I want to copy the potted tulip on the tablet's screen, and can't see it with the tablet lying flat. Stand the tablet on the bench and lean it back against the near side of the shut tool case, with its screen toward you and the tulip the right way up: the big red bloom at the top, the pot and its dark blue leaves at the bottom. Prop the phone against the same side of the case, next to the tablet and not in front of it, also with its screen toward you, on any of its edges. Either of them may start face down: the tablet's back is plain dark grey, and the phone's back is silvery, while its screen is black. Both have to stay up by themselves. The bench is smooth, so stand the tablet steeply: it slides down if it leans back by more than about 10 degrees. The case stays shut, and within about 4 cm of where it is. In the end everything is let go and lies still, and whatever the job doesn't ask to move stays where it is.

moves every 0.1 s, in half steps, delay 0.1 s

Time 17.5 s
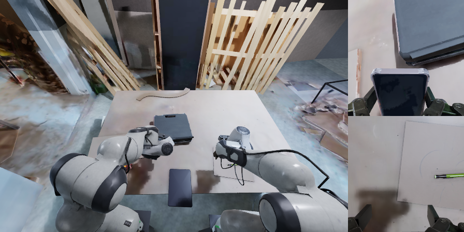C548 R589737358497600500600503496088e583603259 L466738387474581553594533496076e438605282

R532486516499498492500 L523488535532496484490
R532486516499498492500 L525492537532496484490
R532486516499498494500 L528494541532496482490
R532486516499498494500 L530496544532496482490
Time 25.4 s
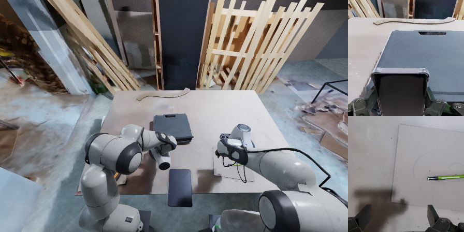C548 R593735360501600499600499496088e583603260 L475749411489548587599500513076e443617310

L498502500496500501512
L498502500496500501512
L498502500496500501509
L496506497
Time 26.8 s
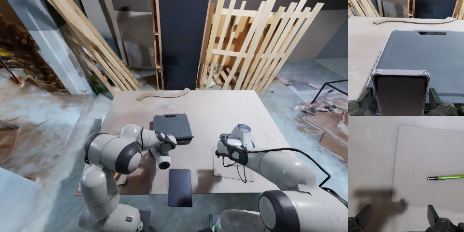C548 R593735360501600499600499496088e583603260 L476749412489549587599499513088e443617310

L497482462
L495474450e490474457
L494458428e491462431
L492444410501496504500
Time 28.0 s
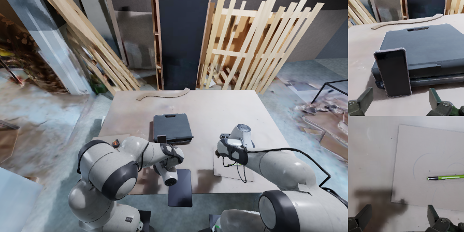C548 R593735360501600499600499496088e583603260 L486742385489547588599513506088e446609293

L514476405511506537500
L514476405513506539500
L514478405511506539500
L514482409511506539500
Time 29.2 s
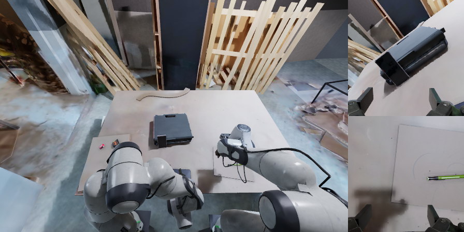C548 R593735360501600499600499496088e583603260 L503739346487527596580559494088e462613291

L507514402508504541500
L498512428506500531500
L496514426506500531500
L494514422506500533500
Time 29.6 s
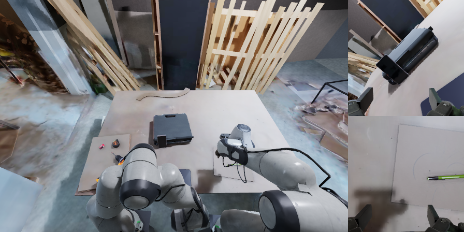C548 R593735360501600499600499496088e583603260 L507742333489522597570571492088e472619293

L496512410509500537500
L494508426508500531500
L496510422508502531500
L491510418509502535500
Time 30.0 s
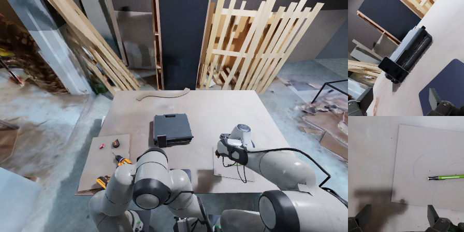C548 R593735360501600499600499496088e583603260 L509744322490518598561579491088e481626294

L492510412509502537500
L491506429510500531500
L492508424510502533500e560546450
L492508422513502535500e559550442
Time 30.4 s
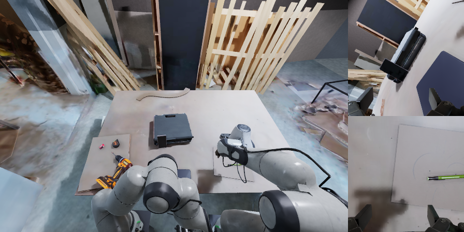C548 R593735360501600499600499496088e583603260 L511747311492515599550586491088e489633291

L495508414513502539500
L493502430512502531500
L492510428512502533500
L491518429513502535500
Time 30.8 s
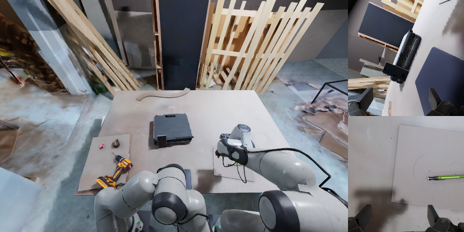C548 R593735360501600499600499496088e583603260 L513749300495512599538592491088e497641284

L492524424515504538500
L491544433515504540492
L488562441515506540492
L484562458515504536492
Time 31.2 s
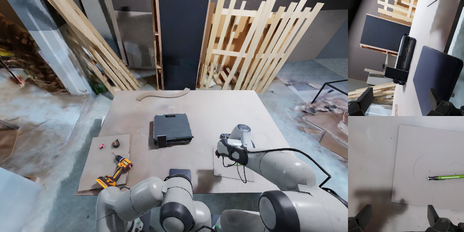C548 R593735360501600499600499496088e583603260 L515755290498509600523597492084e504650278

L483562476516502530495e535582443
L487554490514502526495e526568450
L494544497513504520495
L498526498510504517500
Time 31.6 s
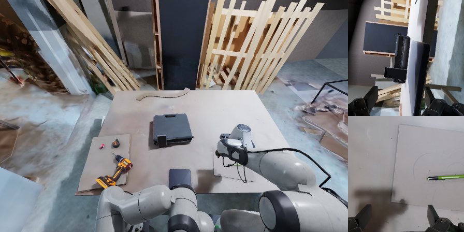C548 R593735360501600499600499496088e583603260 L513766286499505600511599496075e509662271

L502520498508506513500
L504514499508506513500
L504512499508508511500
L504512499508508511500
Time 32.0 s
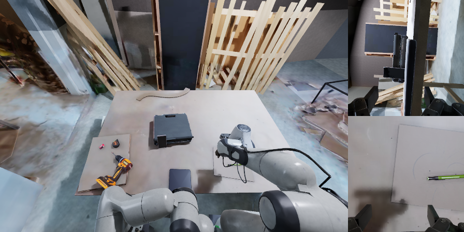C548 R593735360501600499600499496088e583603260 L513771286498503600506600497075e511667269

L502512500508508511500
L502512498508508511500
L502512498508508511500
L502508498507508509500
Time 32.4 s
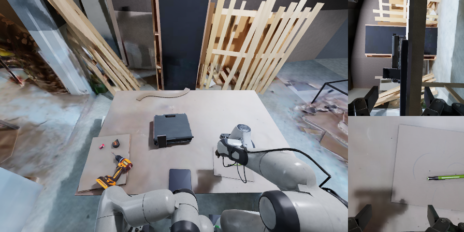C548 R593735360501600499600499496088e583603260 L513774286499503600503600497075e511670269

L502502498507508509500
L502496498507508507500
L504492499507508507500
L504490499507508505500
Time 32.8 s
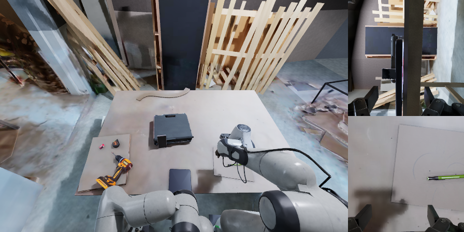C548 R593735360501600499600499496088e583603260 L513776286499502600502600498075e512672268

L504488499507508505500
L504488499507506505500
L502488500507506505500
L502488500507506505500
L502488500507508507500
L500488500507508507500
L500488500507508507500
L500488500507508505500
L500488500507508505500
L500488500507508505500
L500488500507508505500
L500488500507508505500
L500488500507506505500
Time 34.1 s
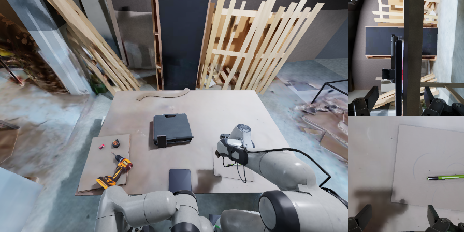C548 R593735360501600499600499496088e583603260 L513776286500502600502600498075e512672268

L500490500504506503500
L500492500
L498494502
L499494504
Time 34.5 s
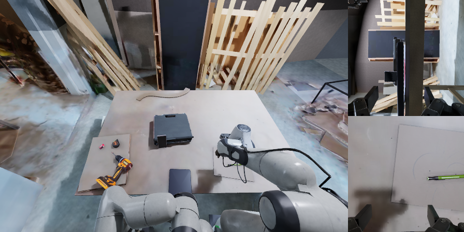C548 R593735360501600499600499496088e583603260 L513776285502500600500600500075e512673266

L497494504
L497494504
L497494504
L497494504
L497496504
L499496504
L498496502
L500496502
L500496502
L500496502
L500496502
L500496502
L500496502
L500496502
L500496502
L502496516498498500495
L502494530498498500495
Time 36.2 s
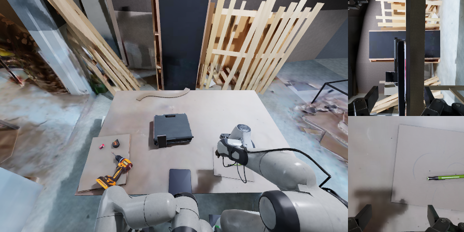C548 R593735360501600499600499496088e583603260 L513775285503499600500600501075e512672266

L502494548498498500489
L500496563498498500494
L499500551498498500494
L498504547496500501491
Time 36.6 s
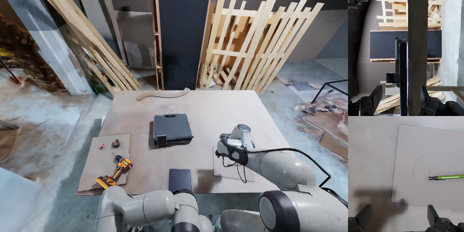C548 R593735360501600499600499496088e583603260 L513774291502498600499600502064e511671269

L499506538496500501491
L502506532496502499491
L502506530496500499491
L501506526496500499492
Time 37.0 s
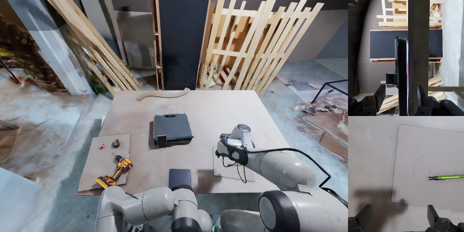C548 R593735360501600499600499496088e583603260 L513774297502498600499600502055e511670273

L501506524496500499492
L501506524
L503506520
L503506520
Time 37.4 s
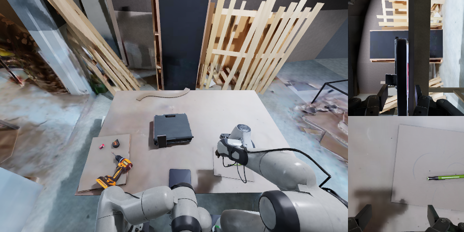C548 R593735360501600499600499496088e583603260 L513774300503498600499600502047e511669274

L503506520
L502506516
L501506510
L501506506
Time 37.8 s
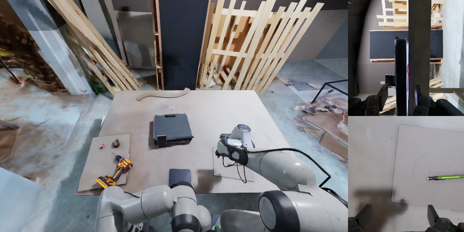C548 R593735360501600499600499496088e583603260 L513774303503498600499600502047e510668275

L503506504
L503506504
L503506504
L503506504
L503508504
L503506504
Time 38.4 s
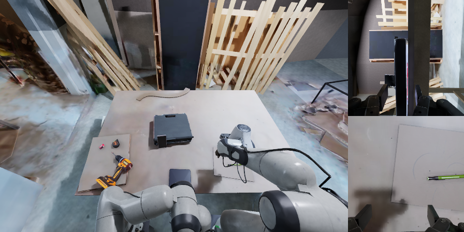C548 R593735360501600499600499496088e583603260 L513774303503498600500600502047e510668276

L503502504e499490492
L500502502e499492492
hold
hold
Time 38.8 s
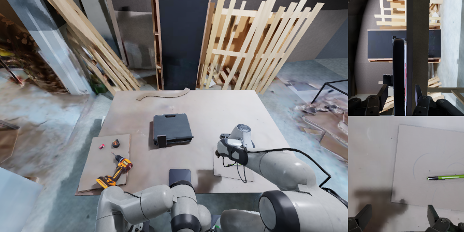C548 R593735360501600499600499496088e583603260 L513775303502500600500600500047e510667276

hold
hold
hold
hold
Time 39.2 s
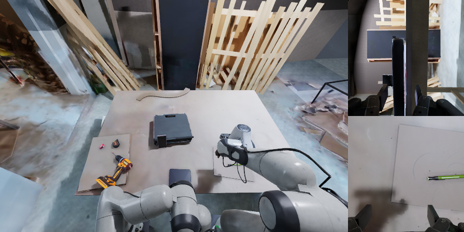C548 R593735360501600499600499496088e583603260 L513775304502500600500600500047e510667276

L501498496
L501498496
hold
hold
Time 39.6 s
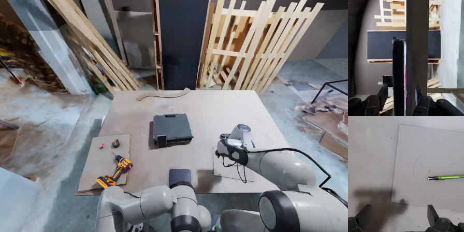C548 R593735360501600499600499496088e583603260 L514775303503500600500600500047e510666275

hold
L496500503
L496500503
L496500501
L496500501
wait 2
L496500499500498500460
L496500499500498500460
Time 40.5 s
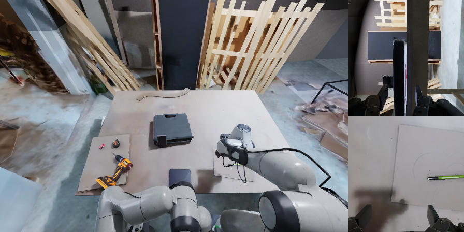C548 R593735360501600499600499496088e583603260 L514775303503499600500600501047e510666274

L498500498500498500460
L498500498500498500470
L498500498500498500486
L498500498500498500486
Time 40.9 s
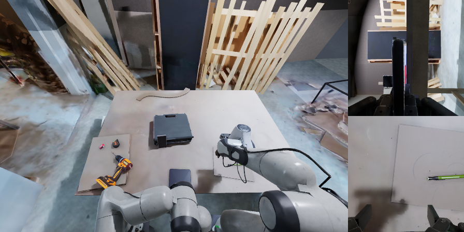C548 R593735360501600499600499496088e583603260 L514775303503499600500600501014e510666274

L498500498500498500486
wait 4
L498484502
L501468504
L502440512
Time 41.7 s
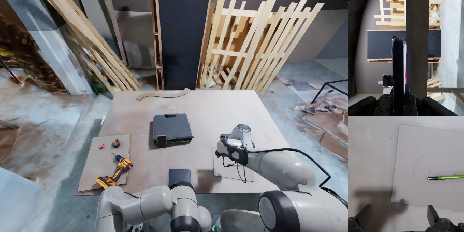C548 R593735360501600499600499496088e583603260 L513775303502500600500600500014e510666275

L505410522498502500490
L512380545494508501490
L517360568488512502490
L521354584484516500490
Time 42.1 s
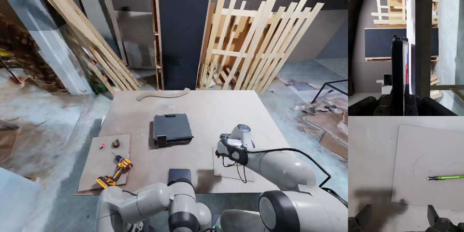C548 R593735360501600499600499496088e583603260 L514768304500504600499600496014e507657277

L520380572490518499490e401340529
L526386575492522497490e385344515
L529398567494526497490
L534404560492528499490
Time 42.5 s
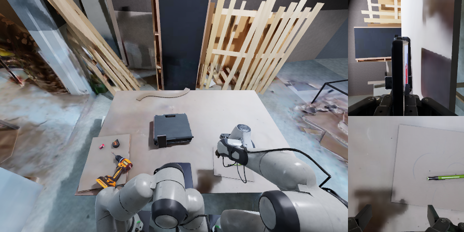C548 R593735360501600499600499496088e583603260 L515755314500514599498599486014e493635283

L533408554494526499490
L531410552498522498490
L528420545502520498490
L527432535504520497490
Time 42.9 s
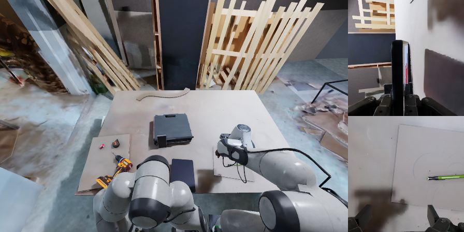C548 R593735360501600499600499496088e583603260 L517747320505523597497597477014e480622283

L525446523508518497490
L524456515510518497490
L526464513510516497490
L528468510510514497490
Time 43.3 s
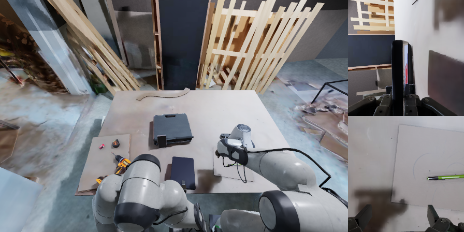C548 R593735360501600499600499496088e583603260 L517743322507525597497597475014e473616280

L528468512510514497490
L528466512510514497490
L528466512510514497490
L528466514510514497490
L528466514512514496490
L528466514511514494490
L528466514511514494490
L528466514511514494490
L528466514511514494490
L500500500500500500490
L500500500500500500490
